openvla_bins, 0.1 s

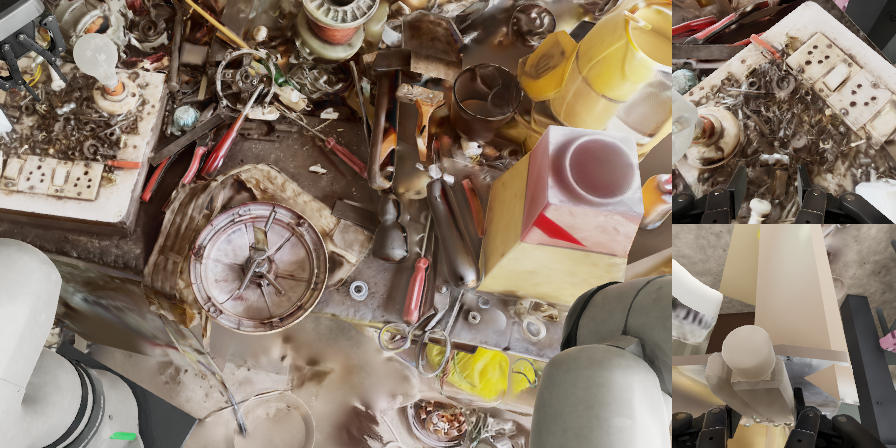R 534 176 1007, -68 1 73, -37 86 -36, 46. L -443 -214 1084, 29 59 75, -76 62 -20, 46. Camera 1013, 0 -40 -92

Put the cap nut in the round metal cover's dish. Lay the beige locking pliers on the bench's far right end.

128 128 128 128 128 128 18 128 128 128 128 128 128 132
